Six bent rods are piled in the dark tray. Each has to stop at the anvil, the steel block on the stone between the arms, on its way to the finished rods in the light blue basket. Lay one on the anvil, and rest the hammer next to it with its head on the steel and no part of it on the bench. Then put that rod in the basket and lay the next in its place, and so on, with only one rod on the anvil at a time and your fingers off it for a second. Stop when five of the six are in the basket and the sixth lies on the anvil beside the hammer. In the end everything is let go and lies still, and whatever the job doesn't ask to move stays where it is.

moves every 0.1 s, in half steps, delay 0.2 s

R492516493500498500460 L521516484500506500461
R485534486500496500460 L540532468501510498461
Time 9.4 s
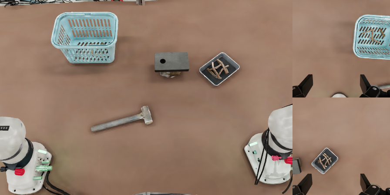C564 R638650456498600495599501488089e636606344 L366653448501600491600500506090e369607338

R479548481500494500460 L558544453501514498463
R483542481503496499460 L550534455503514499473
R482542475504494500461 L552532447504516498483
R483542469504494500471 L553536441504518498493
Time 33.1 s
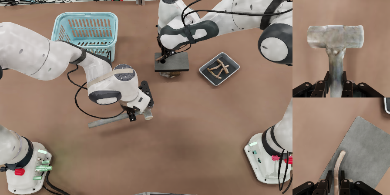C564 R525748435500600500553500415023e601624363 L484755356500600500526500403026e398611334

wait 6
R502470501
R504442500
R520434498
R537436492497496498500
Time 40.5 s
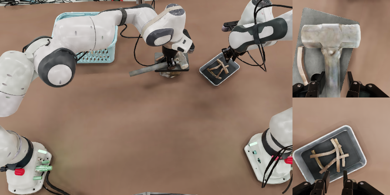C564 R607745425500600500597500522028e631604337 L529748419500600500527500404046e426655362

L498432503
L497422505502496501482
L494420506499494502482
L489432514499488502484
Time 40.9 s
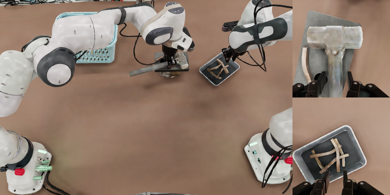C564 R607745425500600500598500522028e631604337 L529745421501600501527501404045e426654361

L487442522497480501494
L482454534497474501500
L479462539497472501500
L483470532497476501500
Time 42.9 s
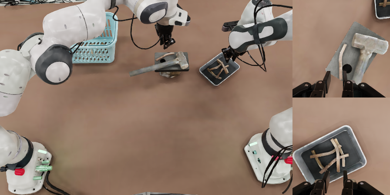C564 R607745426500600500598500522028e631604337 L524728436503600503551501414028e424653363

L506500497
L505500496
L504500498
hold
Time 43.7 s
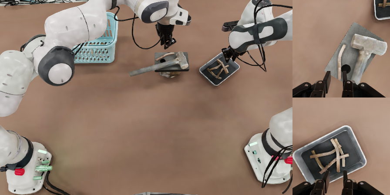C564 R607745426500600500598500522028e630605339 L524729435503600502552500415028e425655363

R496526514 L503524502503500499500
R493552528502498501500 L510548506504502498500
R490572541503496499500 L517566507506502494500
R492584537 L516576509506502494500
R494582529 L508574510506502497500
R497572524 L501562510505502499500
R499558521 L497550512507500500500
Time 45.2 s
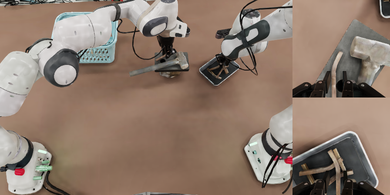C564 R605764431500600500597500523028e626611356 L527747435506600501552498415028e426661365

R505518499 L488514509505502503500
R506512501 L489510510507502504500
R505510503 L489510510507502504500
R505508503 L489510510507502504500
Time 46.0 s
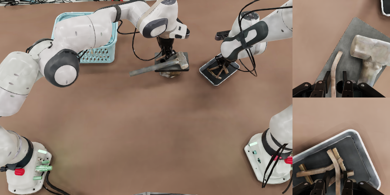C564 R605766430500600500597500523028e626612358 L527748434506600501552498414028e426661365

R506502501 L490508508
R504500500 L490508508
R504500500 L490508508
L491508507
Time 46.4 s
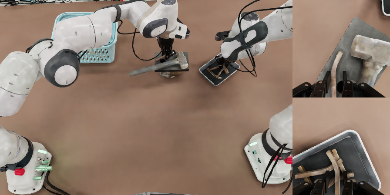C564 R606767430500600500597500523028e626612358 L527748434505600502551499414028e426661365

L491508507
L491508504
L491508504
L492508502
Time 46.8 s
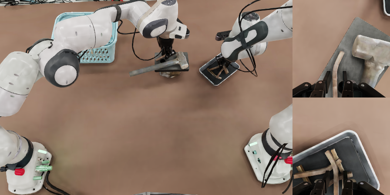C564 R606767431500600500597500524028e626612358 L527748435505600502552499414028e426661365

L492508502
L492508502
R499500497498500499472 L492508502502500501472
R499500497498500499472 L492508502502500501472
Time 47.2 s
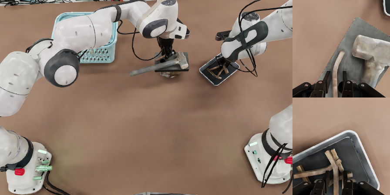C564 R606767431500600500597500524028e626612358 L527748435505600503552500414028e426661365

R498500496498500499475 L493508500502500501474
R499502495498500499485 L497508494500500500485
R502502497498502499491 L501508487498502499492
R502502497498502499492 L500508488498502499492
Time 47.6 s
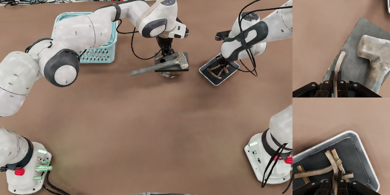C564 R606767431500600500597500525009e626612358 L526748437504600505552502414009e426661365

R502502497498502499492 L500508488497502501492
R502502497 L500508488
R502502497 L500508488
R502502497 L500508488
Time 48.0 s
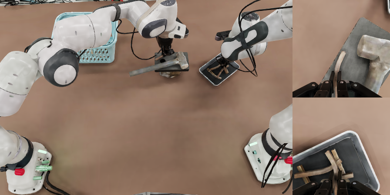C564 R606767431500600500597500524009e626612358 L526748437505600505552502414009e426660365

R502502497 L500508488
R502484497 L500490488
R502466497 L500472488
R502424497 L500430488
R500382500 L500390488
R498388508 L502394489
R497410510 L503414490
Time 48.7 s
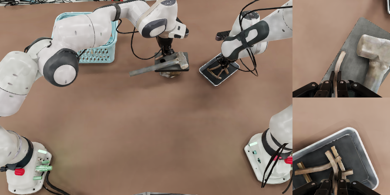C564 R606763429501600497597500524009e627611355 L525745437504600505552502414009e426659364

R496444507 L504446489
R496470502 L505470487495500497492
R497482501 L505480487495500497492
R497482501 L505480487495500497492
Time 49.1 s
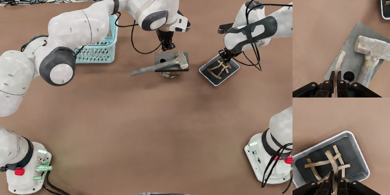C564 R606754430501600498597499524009e628608348 L525737437503600506552504414009e425656363

R496482502 L504480489495500497492
R497484501 L502482492
R497488498 L499486497
R498492496 L500492500
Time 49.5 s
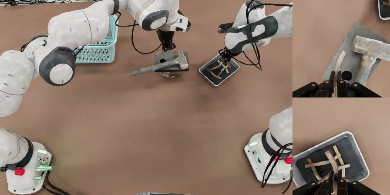C564 R606753431501600499597499524009e629607347 L526736435504600505552502414009e425655363

R498498496
hold
hold
hold
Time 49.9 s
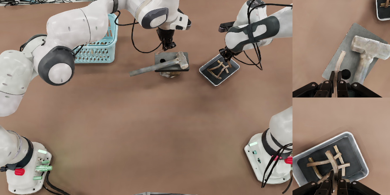C564 R606751430501600500597499524009e629607346 L526734435505600504552501415009e425655363

hold
hold
hold
hold
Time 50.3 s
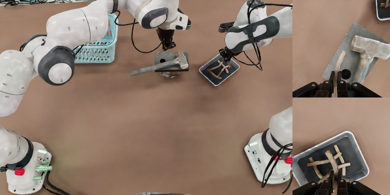C564 R606751430500600499597500524009e629607346 L526734435505600504552501414009e425655363

hold
hold
hold
hold
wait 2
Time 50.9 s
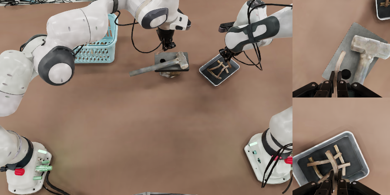C564 R606751430500600499597500524009e629607346 L526735435504600504551501414009e425655363

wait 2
R475486504500508500492 L499496502
R449470504500516500492 L498494503
R431458506500522500492 L496494502
R418446505500532500492 L481486505500502500492
R415438503500540500492 L465478507
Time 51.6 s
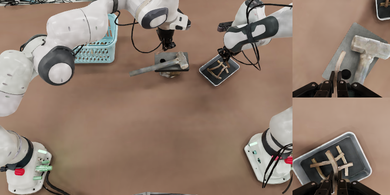C564 R601750430500600500598500519009e628607345 L526734436505600504552501414009e424655364

R434446501500536500492 L461476507500504500492
R436446499500538500492 L439468508499506502492
R436446499498544499492 L422462507501510503492
R450456498498536499492 L432470502502508501492
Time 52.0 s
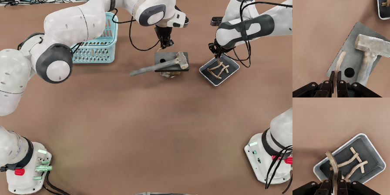C564 R589743431500600500600501502009e626606343 L522732438506600503550499414009e422652365

R444454500499538497492 L421468500503510502492
R440452499499542497492 L412470499503510502492
R452460499499534497492 L425478493502508504492
R446460501501536498492 L416476497501510503492
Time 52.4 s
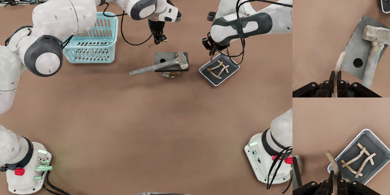C564 R582738431499600499599501485009e626606342 L514728441506600502547499412009e416646366

R441462502499542497492 L409474497501512503492
R453468500499534497492 L426480496502510501492
R445472502499538497492 L415478499503510502492
R437476505500542496492 L409478500503512502492
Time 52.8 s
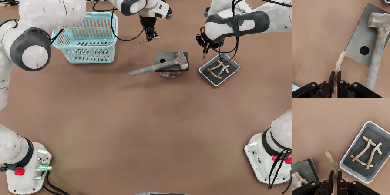C564 R573733431499600499594501467009e624606342 L505725443506600501542499409009e410639365

R450484505500534496492 L424482495503510502492
R442488508500536496492 L416484497503510502492
R437492509499542495492 L408484499503512502492
R450494510499534495492 L423490496503510502492
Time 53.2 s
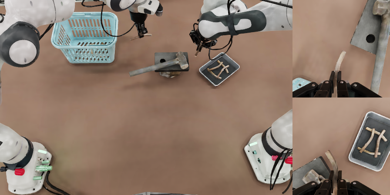C564 R564730430498600500587502450009e623606342 L495722445506600501537499407009e403633364

R440498511499536495492 L413490498503510502492
R432500513500542496492 L407492501502512501492
R446500512500534496492 L421494495502510501492
R437502512499536495492 L414496500502510501492
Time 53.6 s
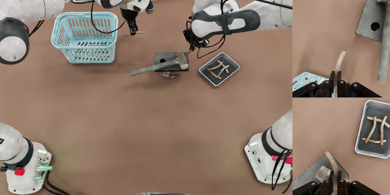C564 R554728431498600499574501433009e620608345 L484720448506600501530499405009e397628363

R430502512499542495492 L407498501503512502492
R443502513500534496492 L424500495503510502492
R432504513500536496492 L416500497503510502492
R423504513500542496492 L409500497503512502492
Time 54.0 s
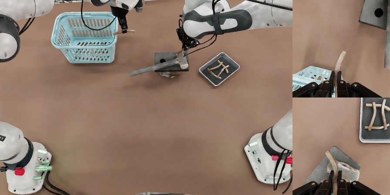C564 R545728431498600499561501421009e616610348 L473719451506600500524499403009e392625361

R436504513500534496492 L423500496503508502492
R429510514500534496492 L415500499503508502492
R424518515500538496492 L410500498502510501492
R438518515500532496492 L424500495502508501492
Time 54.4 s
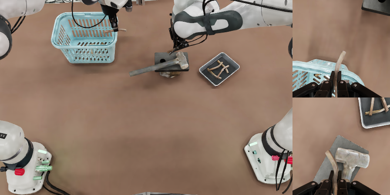C564 R536729431497600500548501412009e612612351 L464719452506600500519499402009e388622360

R444528516500528496492 L415500499503510502492
R454534519500526496492 L407500501503512502492
R470528519502520497492 L423500496503508502492
R482548519502514497492 L419500496503508502492
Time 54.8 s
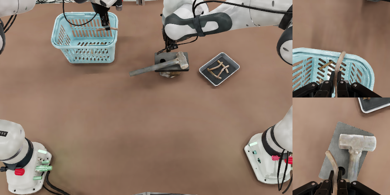C564 R525732431497600499533500406009e607616356 L453719455506600500513499401009e384620359

R488568521504510498492 L416500497503508502492
R491566520505508499492 L424500495502508501492
R491560520505506499492 L418500498502506501492
R493546517505506499492 L419500499503506502492
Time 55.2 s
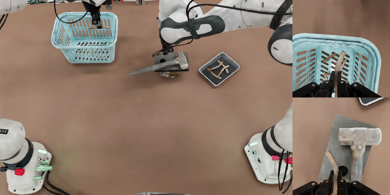C564 R524739432498600498529499404009e604619359 L444719457507600500508499400009e381618357

R493532517506504501492 L422500498503506502492
R493516517506504501492 L440500492
R495510513504504500492 L447500492
R498506511 L451502489503502502492
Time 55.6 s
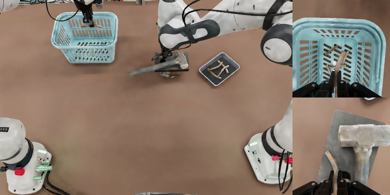C564 R523746432498600498528499404009e602622361 L434719459507600499503499400009e378617356

R498506511 L452502490
R499506509 L452502490
R499508509504502498492 L454502491502500504492
R500508507 L457502491
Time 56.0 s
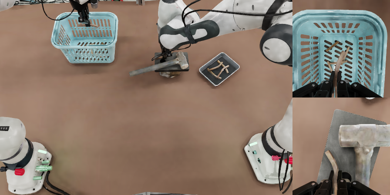C564 R524747432499600498528499404009e602623362 L431718460508600499502499400009e377617356

R500508507 L459502490
R500508507 L459502490502500504492
R500506507 L462500489
R499504509 L468500488
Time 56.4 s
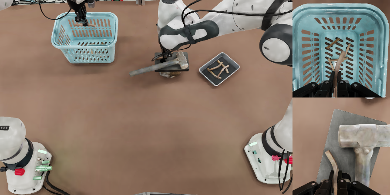C564 R524748432499600498528498404009e602623362 L427719461507600499500499400009e376616356

R499504509 L471500485
R499504509 L475500483
R499504509 L477502484
R499504509 L480502486
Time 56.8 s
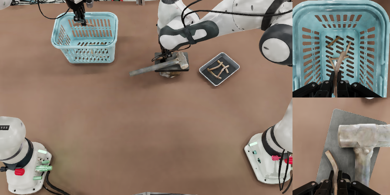C564 R524748432499600498528498404009e601623362 L426718461507600500500500400009e375616355

R499502506 L486500489
R498502503 L492500493
hold
hold
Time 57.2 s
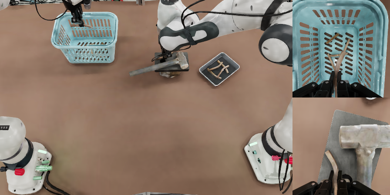C564 R524748433500600500527500404009e601623362 L423718459506600500501500400009e375615353

L503502502
L504502505
L504502505
L504502505
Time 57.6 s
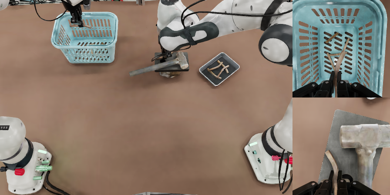C564 R524748433500600500527500404009e601623362 L423718459506600501501501400009e375614352

L504502505
L504502505
L504502505
L504502505
L504502505
L502502504
L502502504
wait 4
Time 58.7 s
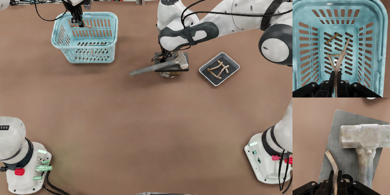C564 R524748433500600500527500404009e601623362 L423719459506600501501500400009e375615353

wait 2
L526504504
L556510507
L570524511
L571536514
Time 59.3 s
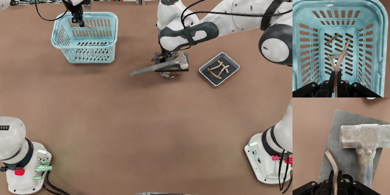C564 R524748433500600500527500404009e601623362 L425719459506600501500501400009e376615354

L553552520502498501492
L537564524
L517580522505496503492
L505590519505496503492
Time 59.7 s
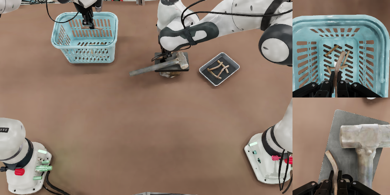C564 R524748433500600500527500404009e601623362 L436724460508600500499500400009e379619358

L499580513504496505492
L496584507502496504492
L495586504502496504492
L495590501504496505492
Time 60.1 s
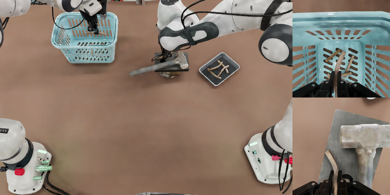C564 R524748433500600500527500404009e601623362 L438736462509600500499500400009e380624364

L493590500504498505492
L494584499
L496570500
L496556500
